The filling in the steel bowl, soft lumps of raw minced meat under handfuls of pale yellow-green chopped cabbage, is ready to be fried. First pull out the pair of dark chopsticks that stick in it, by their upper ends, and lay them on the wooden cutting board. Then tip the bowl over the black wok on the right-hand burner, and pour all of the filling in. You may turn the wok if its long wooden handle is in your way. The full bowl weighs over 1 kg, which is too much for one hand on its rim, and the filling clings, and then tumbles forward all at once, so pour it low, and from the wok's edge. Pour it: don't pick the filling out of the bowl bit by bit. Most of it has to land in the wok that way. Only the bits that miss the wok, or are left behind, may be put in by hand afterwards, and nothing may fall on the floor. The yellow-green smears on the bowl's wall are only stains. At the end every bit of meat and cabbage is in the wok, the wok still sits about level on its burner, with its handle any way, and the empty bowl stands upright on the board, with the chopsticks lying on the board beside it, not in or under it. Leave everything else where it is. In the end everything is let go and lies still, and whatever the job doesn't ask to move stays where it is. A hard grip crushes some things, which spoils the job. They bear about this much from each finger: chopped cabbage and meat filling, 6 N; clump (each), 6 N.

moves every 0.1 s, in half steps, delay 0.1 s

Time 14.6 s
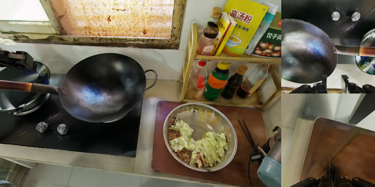C555 R609680293513599502401513489010 L419582336506587549401501510030

R500498500500500500519
R500498500500500500519
R498480502500500500514
R496464504
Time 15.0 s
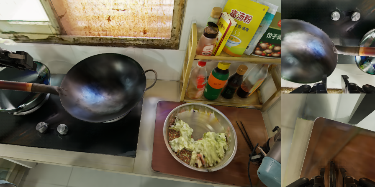C555 R609680293513599501401513489029 L419582336506587549401501510030

R485436517500498500500
R477416530500496502500
R456394550498494504500
R442380567499492506500
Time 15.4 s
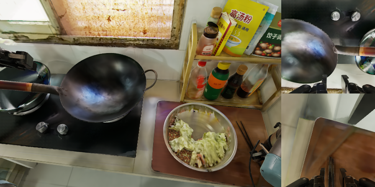C555 R607672295512599501401512488029 L419582336506587549401501510030

R425376585497486510500
R414374596497482512500
R430404576497484510500
R443432563497484512500
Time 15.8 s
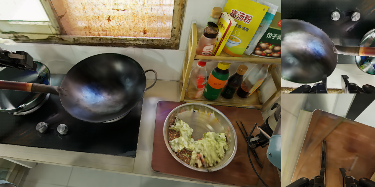C555 R599659304508600501402508483029 L419582336506587549401501510030

R456458548497484512500
R463472541497484512500
R467480539497482512500
R467484539497480514500
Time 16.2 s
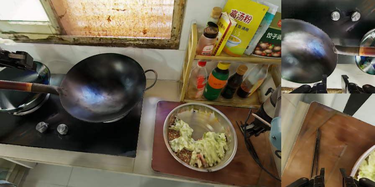C555 R593653310503600500403503477029 L419582336506587549401501510030

R473488534497482512500
R473490534497482512500
R473492534497482512500
R471492537497480514500
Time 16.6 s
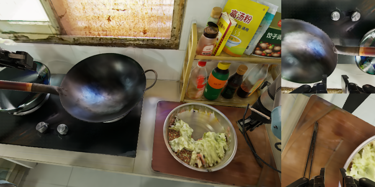C555 R589651314498600498405498469029 L419582336506587549401501510030

R469492539495480514500
R469492539495480514500
R469494539495480514500
R471494537495480514500
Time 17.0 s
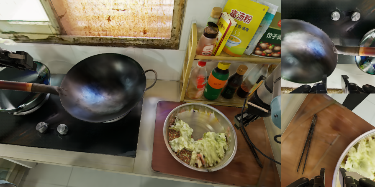C555 R585650319492600496408491461029 L419582336506587549401501510030

R473494534497480514500
R475494532497482514500
R477494530497484512500
R478494528497484512500
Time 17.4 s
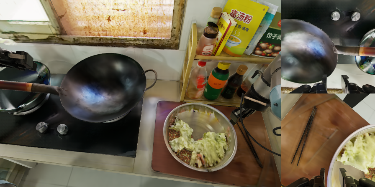C555 R582650323486599493412485454029 L419582336506587549401501510030

R482496524497488510500
R484496521499488508500
R484496521499490508500
R486496519499490506500
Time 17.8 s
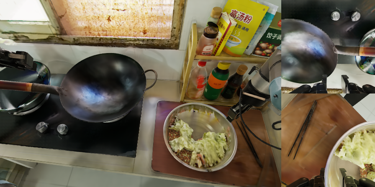C555 R580649325483598492415481450029 L419582336506587549401501510030

R486496519499490506500
R487496517499492506500
R489498515499492506500
R491498513499494506500
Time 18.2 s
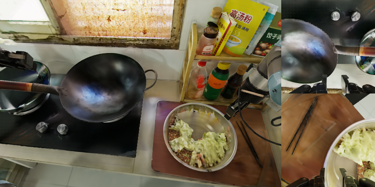C555 R578649327481598490418479447029 L419582336506587549401501510030

R491498513498494504500
R493498511500494504500
R493498511500494504500
R493498511500494504500
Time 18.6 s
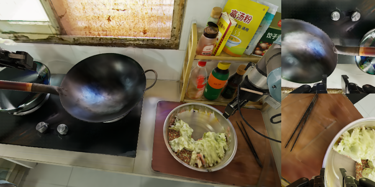C555 R577649329479597489420477445029 L419582336506587549401501510030

R495498508
R495498508
R495498508498496502500
R495498508
